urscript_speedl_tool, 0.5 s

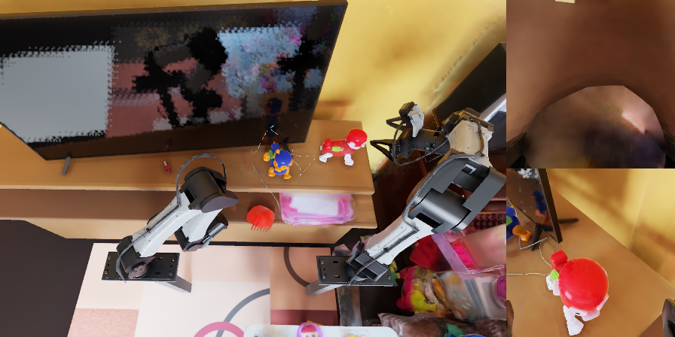R 389 673 481, -68 47 55, 64 2 77, 98. L -193 1002 366, -19 56 81, 97 0 22, 85. Camera 1015, 1 88 47, 100 -1 0

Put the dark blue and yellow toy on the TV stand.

speedl(in_tool([0.000, 0.000, 0.000, 0.00, 0.00, 0.00]), a=5) # right
rq_move(0) # right
speedl(in_tool([0.027, 0.012, -0.069, 0.05, 0.00, -0.05]), a=5) # left
rq_move(51) # left
